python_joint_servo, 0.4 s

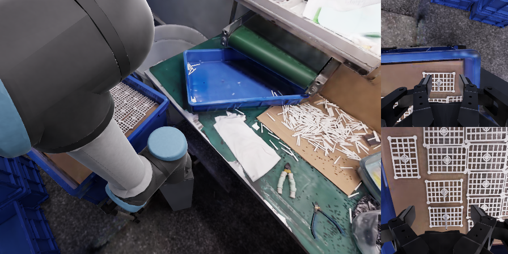R joints -143 -88 127 -129 -87 -1, -96 32 100, -5 0 -100, 99 -11 -5, 85. L joints -265 -107 138 -123 -93 31, -233 146 131, -5 3 -100, 8 100 3, 42. Camera -168 -582 729, 43 26 -87, 54 -84 1
right.servo_j([-2.488, -1.543, 2.222, -2.247, -1.520, -0.011])
right.gripper.move(0.085)
left.servo_j([-4.624, -1.866, 2.403, -2.144, -1.624, 0.548])
left.gripper.move(0.042)

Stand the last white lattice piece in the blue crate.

right.servo_j([-2.490, -1.548, 2.221, -2.247, -1.520, -0.012])
